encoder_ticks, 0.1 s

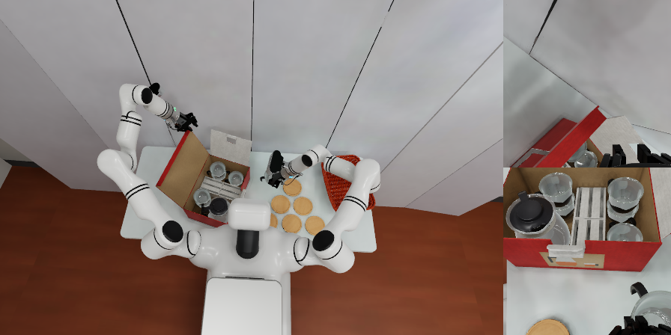R joints 68 70 -155 -83 109 45 -37, 365 -78 161, 8 41 -91, 98 -17 0, 5. L joints -71 -53 115 46 -101 -92 -49, 483 258 391, 31 -30 -90, 52 -75 42, 22. Camera -180 -20 1355, 46 3 -89, 7 -100 1
2824,2839,279,1105,3290,2564,1626,5,1245,1447,3352,2577,898,997,1494,22

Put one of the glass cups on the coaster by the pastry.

2714,2837,300,1180,3325,2570,1465,0,1245,1447,3352,2577,898,997,1494,22
